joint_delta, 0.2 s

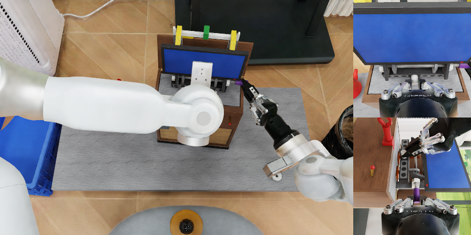R joints 33 29 -118 118 1 -24 52, 520 -149 517, 87 50 1, -1 -1 100, 14. L joints -40 -69 79 -111 -148 -3 -71, 514 -32 489, 61 -7 -79, -12 -99 0, 15. Camera 84 27 1233, 43 0 -90, 0 -100 0

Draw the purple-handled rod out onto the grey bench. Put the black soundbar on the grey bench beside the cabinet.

R508489492498492509496486 L500500500500500500500485
